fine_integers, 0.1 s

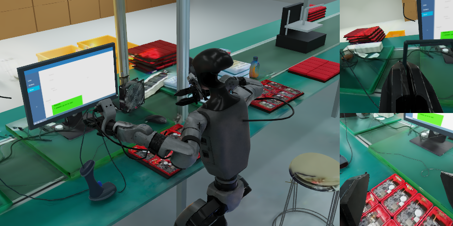R 237 -23 253, 61 75 -27, 77 -63 -1, 79. L 216 428 330, 97 25 -4, 24 -95 -18, 3. Camera -796 1013 958, 64 -61 -47, -69 -72 0
23662,-2349,25267,-19502,-9116,-14748,7886,21639,42775,32952,-20712,-768,-19424,271

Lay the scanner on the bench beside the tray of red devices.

24085,-3559,25252,-19510,-8897,-15117,7976,21481,44822,32537,-20360,-1311,-19214,0
